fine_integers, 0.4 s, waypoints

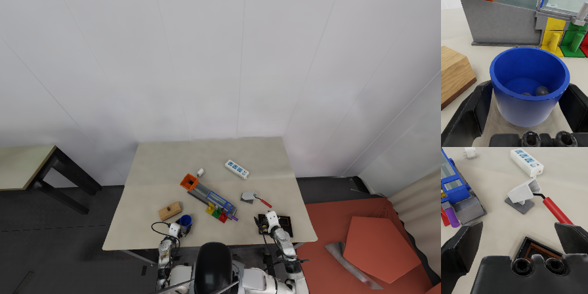R 290 -222 132, 79 38 -47, 43 -90 -1, 81. L 270 199 48, 86 -43 -29, -45 -89 0, 66. Camera -47 -39 1093, 65 4 -76, 3 -100 -3
28961,-22243,13217,-24525,-5513,-14650,8059,27032,19923,4806,22600,-5398,16825,6593

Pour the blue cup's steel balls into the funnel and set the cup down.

28952,-22236,13202,-24519,-5501,-14650,8044,30826,21774,14254,24088,-7361,17363,2511
